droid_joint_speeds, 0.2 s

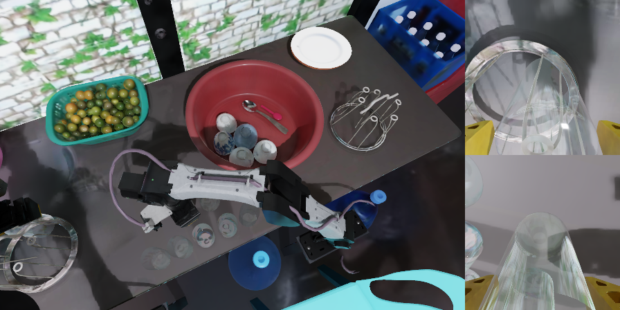R joints 57 134 122 -79 1 -45, 248 68 81, -1 -1 -100, 98 21 -1, 62. L joints 22 111 105 -79 3 19, 358 450 161, 9 -1 -100, 5 -100 1, 76. Camera 41 4 808, 37 -17 -91, -41 -91 0

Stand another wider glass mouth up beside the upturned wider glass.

[0.01, -0.01, 0.00, 0.01, 0.04, 0.01, 0.21, 0.00, 0.00, 0.00, 0.00, 0.00, -0.02, 0.43]
